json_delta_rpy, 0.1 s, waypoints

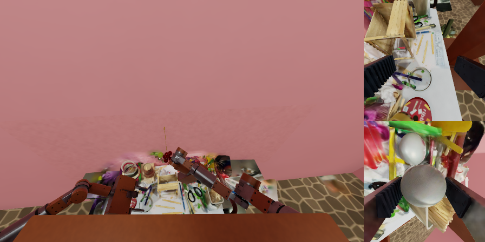R 392 -142 93, 7 -63 -78, 8 -77 63, 58. L 272 200 136, 3 -71 -71, -100 -4 0, 88. Base. Camera 55 1 871, 75 -1 -66, -1 -100 1

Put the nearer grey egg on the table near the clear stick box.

{"right": {"position": {"x": -2.7, "y": 6.5, "z": 1.1}, "rotation": {"roll": 0.7, "pitch": 0.6, "yaw": 0.3}, "grip": 0.60}, "left": {"position": {"x": 0.8, "y": -0.7, "z": 0.8}, "rotation": {"roll": -0.1, "pitch": -0.1, "yaw": 0.0}}, "base": {"forward": 0.0, "left": 0.0, "turn_left": 0.1}}
